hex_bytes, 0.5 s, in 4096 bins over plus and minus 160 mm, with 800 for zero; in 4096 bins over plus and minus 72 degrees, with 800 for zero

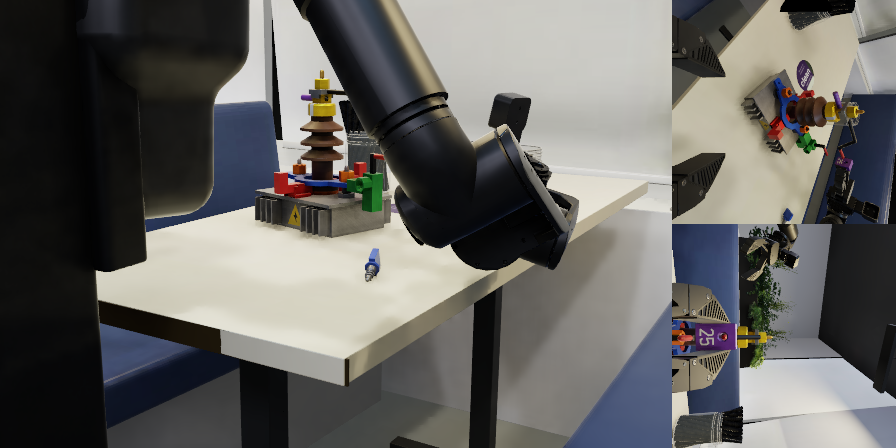R 105 116 1248, -64 -27 72, 75 -1 66, 30. L -311 95 1374, 79 61 6, 7 0 -100, 84. Camera 297, 0 21 98, 100 0 0

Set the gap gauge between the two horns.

7C680A846800800800D53800800800800800800367
